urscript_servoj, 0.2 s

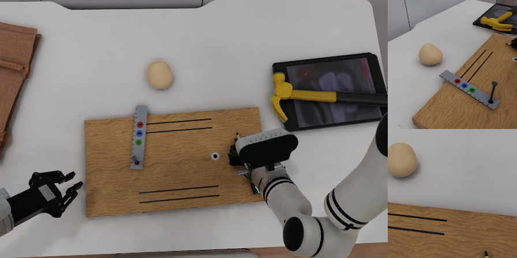R joints 72 100 -27 100 -3 -67 -28, 334 -128 36, 60 14 -79, 23 -97 0, 13. L joints 0 -60 149 96 -5 20 -35, 249 213 104, 47 -60 -64, -79 -62 0, 19. Camera 150 13 853, 26 -4 -97, -3 -100 4
servoj([1.2487, 1.7465, -0.4760, 1.7462, -0.0459, -1.1650, -0.4912]) # right
rq_move(200) # right
servoj([0.0038, -1.0512, 2.6032, 1.6710, -0.0850, 0.3478, -0.6158]) # left
rq_move(176) # left

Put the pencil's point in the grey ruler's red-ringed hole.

servoj([1.2480, 1.7501, -0.4745, 1.7383, -0.0437, -1.1588, -0.4907]) # right
rq_move(212) # right
rq_move(175) # left
